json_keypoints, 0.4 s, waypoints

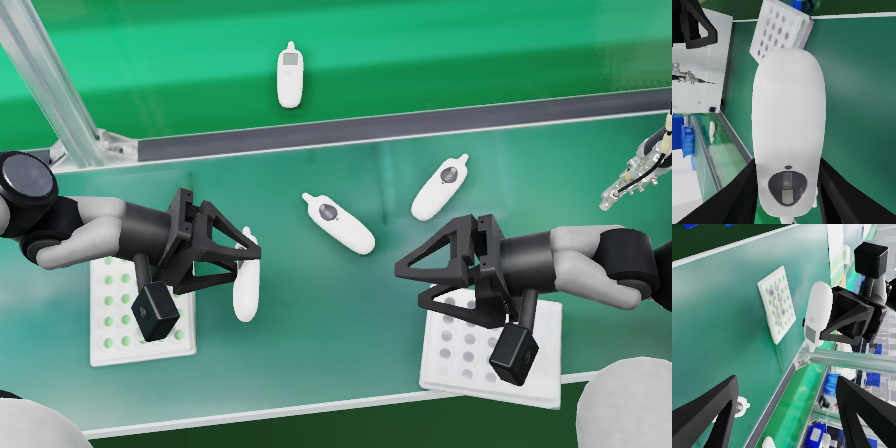R 273 -88 186, 9 89 -44, 19 41 89, 62. L 333 87 146, -13 -86 -50, -20 51 -83, 36. Camera 11 20 860, 45 -4 -89, -10 -100 0
{"right": {"points": [262.1, -195.2, 238.2, 265.5, -104.8, 149.4, 281.2, -70.9, 222.3]}, "left": {"points": [348.5, 189.6, 205.5, 327.0, 101.1, 122.5, 338.5, 72.2, 169.4]}}

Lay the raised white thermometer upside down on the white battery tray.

{"right": {"points": [280.4, -165.4, 213.2, 278.0, -61.6, 140.3, 299.3, -40.0, 216.8]}, "left": {"points": [347.4, 199.6, 195.1, 328.3, 96.3, 132.9, 341.0, 79.9, 172.1]}}
